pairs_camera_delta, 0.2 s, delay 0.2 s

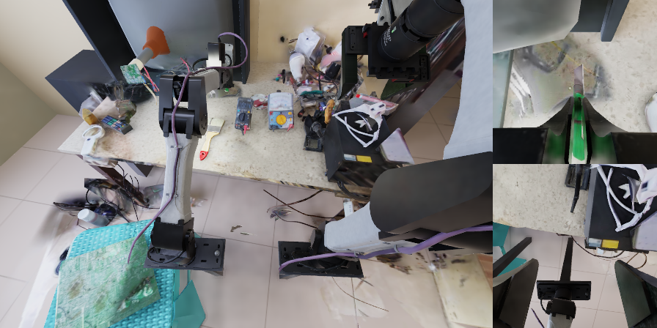R 243 -150 390, 3 6 100, 100 2 -3, 87. L -81 -367 833, 14 -48 86, 99 14 -9, 8. Camera 568, -2 -56 -83

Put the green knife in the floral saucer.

R: position x=+0 y=+0 z=+0 rotation rx=-0.1 ry=+0.0 rz=+0.0 grip=-1 | L: position x=+116 y=+14 z=+10 rotation rx=+0.6 ry=+15.5 rz=+22.0 grip=-8
